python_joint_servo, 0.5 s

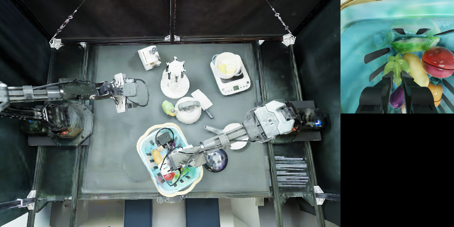R joints 20 34 -18 -1 80 82, -172 -19 62, 7 -11 -99, -49 86 -13, 11. L joints 18 -22 57 -5 10 23, 104 152 121, 19 -67 -72, 98 7 20, 64. Camera -215 27 1004, 26 -1 -97, -2 -100 1
right.servo_j([0.351, 0.599, -0.309, -0.019, 1.392, 1.429])
right.gripper.move(0.011)
left.servo_j([0.309, -0.381, 0.990, -0.084, 0.174, 0.395])
left.gripper.move(0.064)

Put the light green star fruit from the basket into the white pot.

right.servo_j([0.348, 0.554, -0.387, -0.017, 1.510, 1.422])
right.gripper.move(0.000)
